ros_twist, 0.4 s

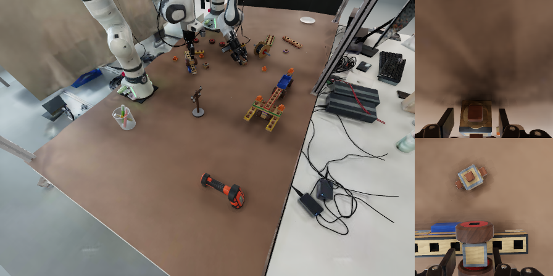R 164 -167 117, 3 2 -100, 71 -70 1, 46. L 455 82 18, 71 -25 -66, 33 95 0, 54. Camera 821 -1087 765, -29 48 -83, 87 49 -2

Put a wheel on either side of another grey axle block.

right_twist: {linear: {x: 0.000, y: -0.001, z: 0.013}, angular: {x: 0.00, y: 0.00, z: 0.00}}
right_gripper: {position: 0.046}
left_twist: {linear: {x: 0.002, y: -0.002, z: -0.003}, angular: {x: 0.00, y: 0.00, z: 0.00}}
left_gripper: {position: 0.053}
